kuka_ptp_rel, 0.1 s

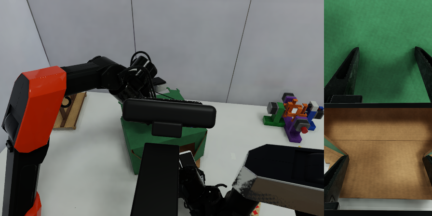R joints 68 109 -23 -54 -36 20, 230 -33 28, 80 40 -45, 45 -90 0, 94. L joints -38 112 -106 50 -1 4, 342 66 137, 36 -32 -87, -66 -75 0, 69. Camera -154 -37 593, 77 10 -63, 13 -99 0

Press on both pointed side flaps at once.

R: PTP_REL {A1 -0.78, A2 0.48, A3 -1.33, A4 0.69, A5 0.74, A6 -0.47}
R: GRIP(93.7)
L: GRIP(69.7)
